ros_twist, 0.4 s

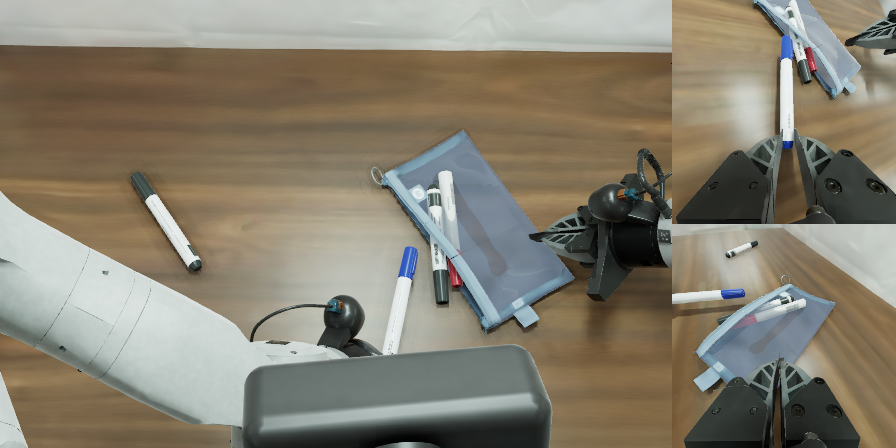R 379 -235 32, 32 63 -70, 89 -46 0, 0. L 246 -45 33, 33 -42 -84, -26 -90 34, 15. Camera -5 27 966, 41 -3 -91, -8 -100 0

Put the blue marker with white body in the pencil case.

right_twist: {linear: {x: 0.000, y: 0.000, z: 0.000}, angular: {x: 0.00, y: 0.00, z: 0.00}}
right_gripper: {position: 0.000}
left_twist: {linear: {x: -0.005, y: -0.003, z: -0.002}, angular: {x: 0.00, y: 0.00, z: 0.00}}
left_gripper: {position: 0.000}
